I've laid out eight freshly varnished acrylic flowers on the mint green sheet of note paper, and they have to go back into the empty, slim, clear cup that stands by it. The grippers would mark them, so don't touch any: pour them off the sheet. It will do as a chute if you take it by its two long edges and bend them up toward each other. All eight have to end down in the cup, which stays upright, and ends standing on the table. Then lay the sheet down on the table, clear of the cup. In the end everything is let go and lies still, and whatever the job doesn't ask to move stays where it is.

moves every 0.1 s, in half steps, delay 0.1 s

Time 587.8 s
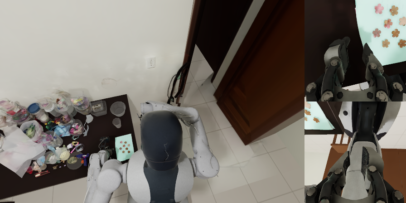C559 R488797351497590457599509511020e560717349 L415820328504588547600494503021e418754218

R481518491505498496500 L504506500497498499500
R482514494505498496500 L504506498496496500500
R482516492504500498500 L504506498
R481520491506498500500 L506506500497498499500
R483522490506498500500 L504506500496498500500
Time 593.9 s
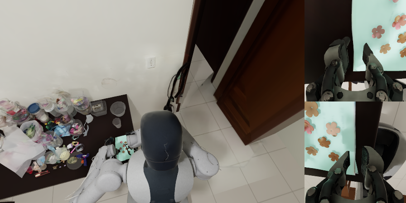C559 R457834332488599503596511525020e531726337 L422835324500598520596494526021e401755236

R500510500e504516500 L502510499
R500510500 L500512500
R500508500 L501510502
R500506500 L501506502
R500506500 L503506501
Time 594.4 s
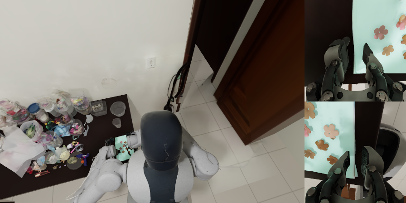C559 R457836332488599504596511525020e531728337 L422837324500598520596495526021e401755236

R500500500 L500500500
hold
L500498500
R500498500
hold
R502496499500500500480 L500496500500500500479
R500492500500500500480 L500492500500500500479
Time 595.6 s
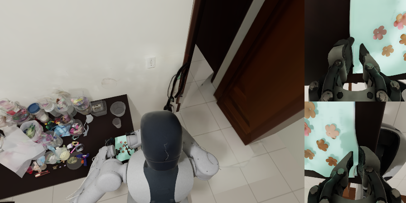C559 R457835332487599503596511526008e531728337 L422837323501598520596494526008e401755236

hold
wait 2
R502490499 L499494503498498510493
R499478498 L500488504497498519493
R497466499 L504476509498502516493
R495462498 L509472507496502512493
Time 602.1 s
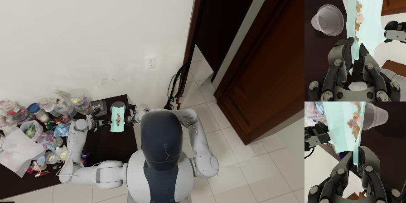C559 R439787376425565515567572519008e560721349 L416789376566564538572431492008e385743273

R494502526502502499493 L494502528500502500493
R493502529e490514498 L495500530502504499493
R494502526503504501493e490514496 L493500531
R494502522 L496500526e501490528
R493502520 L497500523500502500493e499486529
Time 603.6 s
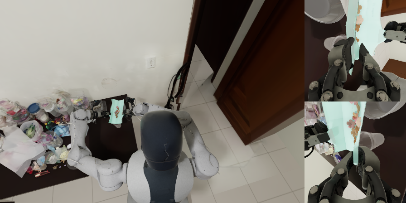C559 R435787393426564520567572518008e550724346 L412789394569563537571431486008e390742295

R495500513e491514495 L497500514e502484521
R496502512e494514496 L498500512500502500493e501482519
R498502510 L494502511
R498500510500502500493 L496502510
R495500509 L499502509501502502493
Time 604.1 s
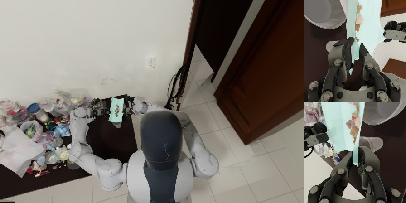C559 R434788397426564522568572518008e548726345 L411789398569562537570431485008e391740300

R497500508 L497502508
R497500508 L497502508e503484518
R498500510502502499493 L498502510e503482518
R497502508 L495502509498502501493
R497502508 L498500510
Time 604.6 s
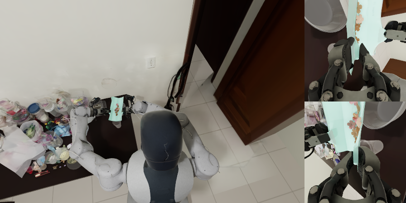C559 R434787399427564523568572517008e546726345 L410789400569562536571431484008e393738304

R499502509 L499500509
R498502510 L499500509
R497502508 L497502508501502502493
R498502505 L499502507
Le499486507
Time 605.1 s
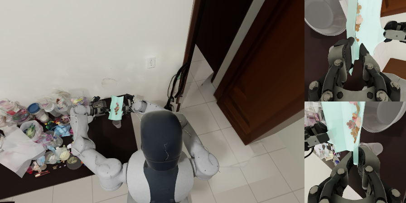C559 R433787401427564523568571517008e543727344 L410789403570562536570431483008e395737307

Le496488502
L496504495
L497502497
hold
hold
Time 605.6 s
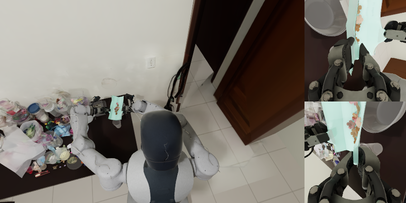C559 R433788401427564523568571517008e543727343 L410789403570562536571431482008e395736308

hold
hold
hold
hold
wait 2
R503498497515500505493 L505498496514502496493
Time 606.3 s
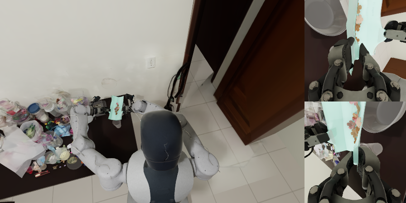C559 R433788401427564523568571517008e544727344 L410789403570562536571431482008e394736307

R507496491529498507493 L507496491527502493493
R509498481532498504493 L503498481533502495493
R508496482533500501493 L502498478533500497493
R503494475532498500493 L500498474532500500493
R501494471528498499493 L501500471526502500493
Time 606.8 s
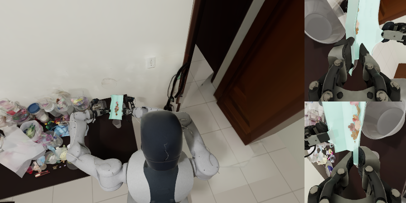C559 R434786398425553539565567535008e551727346 L411787401572549549568436465008e389738296

R502496478521498498493e516510502 L501500476520502500493
R503498481516500498493e513512501 L500498480517500499493
R502498484515502500493 L500498480519500499493
R500498480517500499493 L500500480518500501493
R501500482515500500493 L501500482515500500493
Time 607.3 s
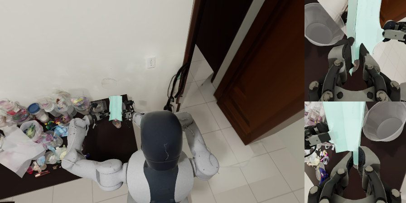C559 R434785394425546547566559547008e554728347 L411786396572539557568443454008e385738287

R502502484513500501493 L502498484515500500493e498512475
R503504486513500499493 L500500485513500499493e502516478
R503504486512500497493 L501498487513500499493
R501502487510500498493 L502500488511500500493
R499500487511500500493 L502500488511502500493
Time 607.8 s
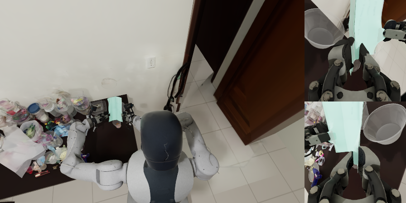C559 R434785390425540553566552554008e554729347 L410786393572532562568449447008e384740281

R500500489511500500493 L501498491511502500493
R501502491 L500498496506500500493
R501502491506500500493 L501500493506500500493
R501502491508500499493 L502498490510500498493
R499504487508498499493 L502500488511500500493
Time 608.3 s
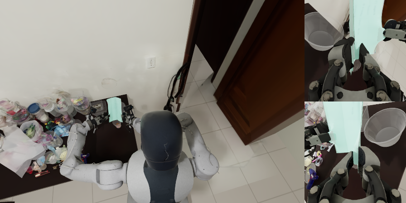C559 R434785388425535556566548558008e554730346 L411786390572527564568454443008e384741278

R499502487511500500493 L502500488511500500493
R500502489511500500493e501516497 L500498489511502500493
R498504486508500499493 L501502487510502498493
R502502488506500500493 L502504488510504498493
R501500493 L502504490504506500493e490468513
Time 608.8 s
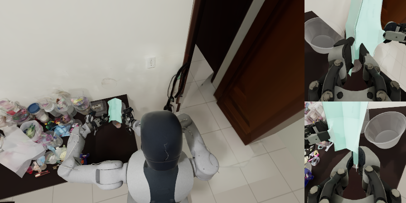C559 R434785386425531559566542562008e554732346 L410785388571521568569459440008e383738276

L500504496
hold
Le502510495
Le504518488
L497492503e505520485
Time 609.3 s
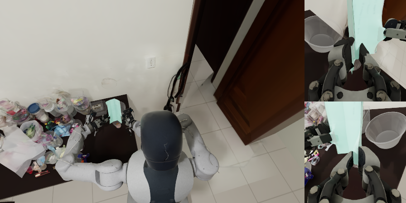C559 R434785385425530559566541563008e554732346 L411787387572521566569460439008e381732279

L499492503e504518488
L499494503e504518488
L498496501e505520485
Le505520485
Le505522485
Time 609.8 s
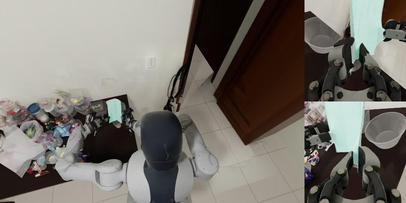C559 R434785385425530559566541563008e554732346 L411786387572521567568461439008e381732279

Le505522485
Le505522485
Le505522485
R502498490 L504498488498498501493
R505496481496498500493 L506496478494496500493
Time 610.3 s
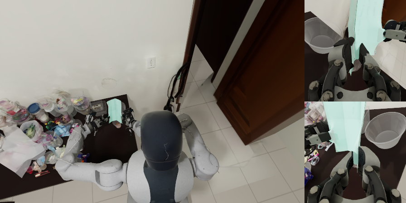C559 R434785385425530559566541563008e554732346 L411786387571521567569461439008e381731279

R506494474491498499493 L509496470491496499493
R508492477493498499493 L513498469492496501493
R507492475494498500493 L513500469492496501493
R507492475493498499493 L513498469494496500493
R507492475493498499493 L511498469492496501493
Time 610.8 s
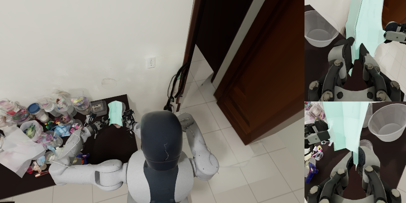C559 R436785378424534556565544562008e557731347 L412784381568525569572458445008e378723272

R507492480494498500493 L510498472493498499493
R507498480494498500493e515508500 L510502472494496500493
R508500477493500499493 L510506472492494501493
R508504473490500498493 L513506469489496500493
R506504474490498498493 L513508469490496502493
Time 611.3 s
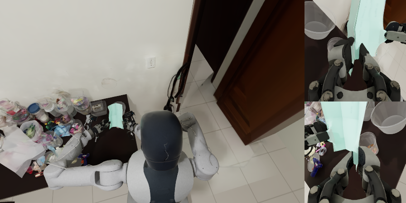C559 R438784373424538553565546560008e560731347 L414784375565529570574456450008e377717268

R507504475492498497493 L511508469492494501493
R507502475493500499493 L511506469491494499493
R506500474493500499493 L511506469492496501493
R506502478493498499493 L510506472492496501493
R506506478493498499493 L510508472492494501493
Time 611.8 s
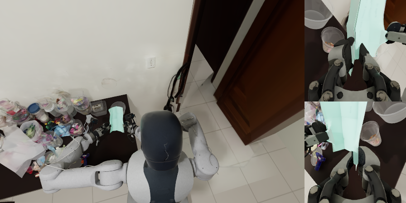C559 R440786366425544549566549557008e562732347 L416786367561536571577453457008e377709264

R508508477492500497493e510514498 L510512472492494501493
R507510475490500496493 L511514469490496502493
R507510475490500498493 L509514470490494502493
R508510477492500497493 L510512472490494502493
R507510475492500497493 L512512471489494500493
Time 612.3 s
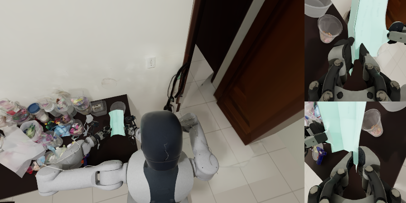C559 R442788361426549546567551554008e564734347 L418788361557542571580452465008e378704261

R506510474490500496493 L511514469489494500493
R503506481493500499493 L508512477494496500493
R504506483493500499493 L509512479494496500493
R505512481491500495493 L508514477490496502493
R506514478491500493493 L510516472488496503493
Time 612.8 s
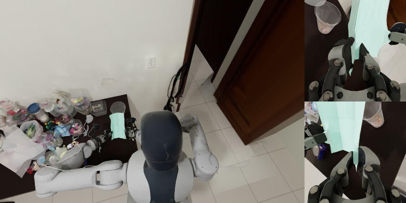C559 R443790356427554543569552551008e564735347 L419791356553547571582451471008e379700260

R505514476491500495493 L510516472488494503493
R504514474490498496493 L512518471487494501493
R506514474490498496493e494490502 L511518469487494501493
R506510482494500496493e493486503 L508514477492496501493e503484507
R504510483496500495493 L509514479492496501493e501486508
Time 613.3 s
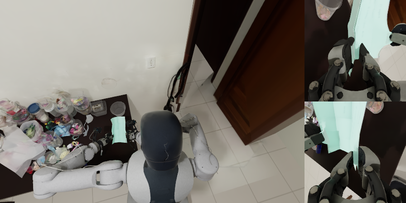C559 R446794350431561538572552546008e564735347 L421795349548555568584450481008e379696259

R503514481491500495493 L507518480490496502493
R504518479491500493493 L510520476488496503493
R504518479491500493493 L509522475488494503493
R504518479491500493493e487488501 L511520474488494503493
R504520479491500493493e486484504 L508522473488494503493
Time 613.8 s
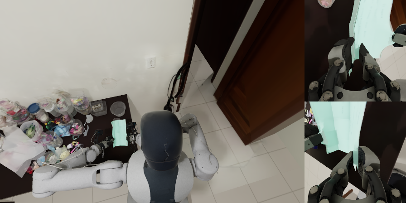C559 R447798346434567534574551543008e563735347 L422799344544561566586451488008e380694260

R502512488496500495493 L508514482492498501493
R502514488494500496493 L508518482490498502493
R505518487491500493493 L505522481488496503493
R506524484490500491493e486486502 L510524478486496502493
R505524485490500491493e481484501 L510524478486496502493
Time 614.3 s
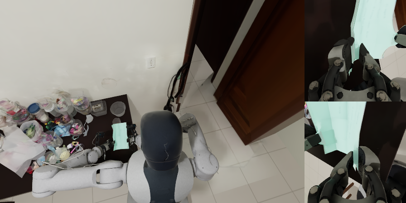C559 R448803342438573529577550539008e561733347 L422804339540568562588452496008e380694260

R504522488492500492493 L511522480488496503493
R504518488493502494493 L508520484490496502493
R505522487492500490493 L510522483487496501493
R505524485489500489493e480484500 L508524482486496504493
R504526488489500489493e477480501 L508524484486496504493
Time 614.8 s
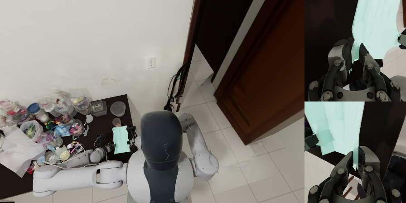C559 R450809338445580522582547534008e558732347 L423811334534576555589456506008e379695261

R502524490492500490493 L508524484486496502493
R504524490490500491493 L508524484486496502493
R503516492493500494493 L507516491492498501493
R504518494493500494493e482486499 L508518492492500501493
R504524494492500490493e478484498 L502524490488498503493
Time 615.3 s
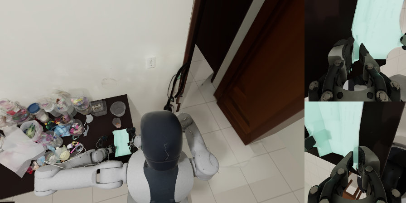C559 R451815335451586515585543530008e554730346 L424816330531582548590459513008e379698261

R506528498492500490493 L501528491486498504493
R505528496492500490493 L501528491486498504493
R504528494492502490493 L503526492487498501493
R502522495492502492493 L503520492490498502493
R503520497493500494493e483494496 L498520496492498501493
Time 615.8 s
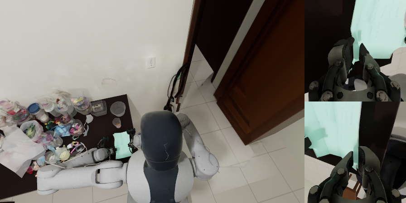C559 R453821333458590509588538527008e550729345 L424823328527588539591463519008e378703262

R504520500493500494493e483492496 L499520498494500500493
R502518504 L496520502494500502493
R502516504497500497493 L498516501494500502493
R501516502496500495493 L498514501494500500493
R499514503 L498514501
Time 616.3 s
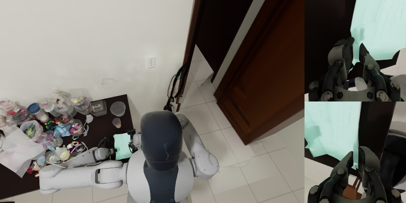C559 R454826333462593504590536525008e547729345 L423828327526591533592466521008e377708263

R500512500498500496493 L499512503496500502493
R502512499 L500512500
R501510502497500499493 L499510503498500501493
R500510500 L498510501496500502493
R500510500497500499493 L498510501
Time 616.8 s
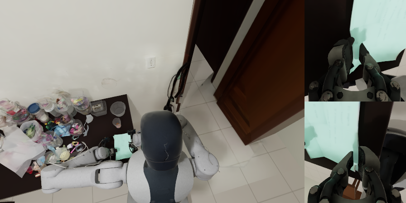C559 R455829334465593503591534525008e546730344 L422831327525592531592467522008e377711264

R500510500497500497493 L499508503497500499493
R500510500 L498508501
R500510500497500499493 L499508503496500502493
R502510499497500497493 L500510500
R500510500 L502508504
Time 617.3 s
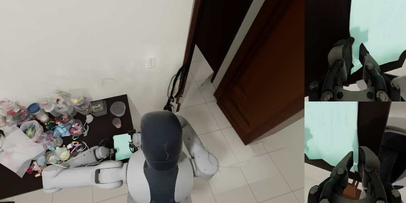C559 R455831334466594501591533524008e545731343 L421833326524593528592469523008e377713264

R500510500497500499493 L498510501498500501493
R499510498 L500508500496500500493
R497504499 L500504500
hold
hold
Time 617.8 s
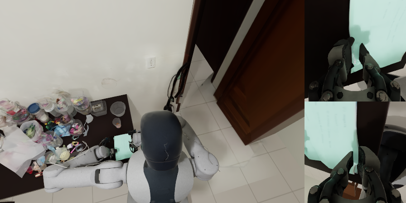C559 R456833334467595499592532523008e544732343 L421835326524593526592469524008e377715265

hold
R497500499499500498517 L501500502500500500517
R499500498499500498517 L501500502500500500517
R500500500500500500513 L500500500500500500514
hold
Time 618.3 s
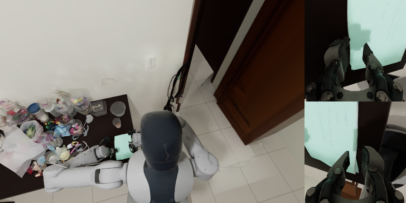C559 R455833334468595499592532523021e544732343 L421835327524593526592469524021e377715265

hold
hold
hold
R505478502499500503500 L495478498501500497500
R510456502499500507500 L490456498501500493500
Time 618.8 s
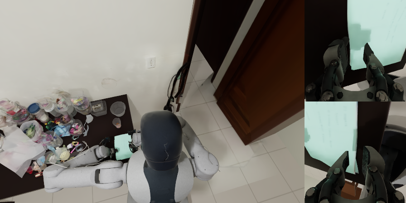C559 R456833334467595499592532523023e545731343 L421834327525593527592469524024e378713265

R519430509497502514540 L479434496504500488540
R528418510495502519540 L472420494506500484540
R537412515495502519534 L458416492505500485534
R542412517497500519515 L455418486504500483515
R527446513498500512506 L466454492503498492505
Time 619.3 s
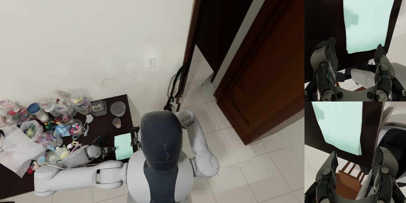C559 R462815335455589495587545522066e559723348 L417816325538587530586455522067e379697261

R510480509e527500502 L481488495
R500496500e509510501
hold
hold
hold
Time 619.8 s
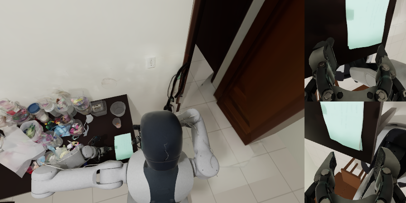C559 R464811336452588495585548522070e566721349 L413812325539587531586453522069e381691259

hold
hold
hold
hold
hold
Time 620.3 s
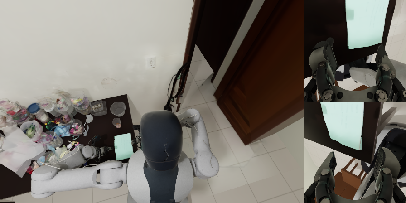C559 R464811336452588495585548522070e566721349 L413812324539587531586453522069e381691259

hold
hold
hold
hold
hold
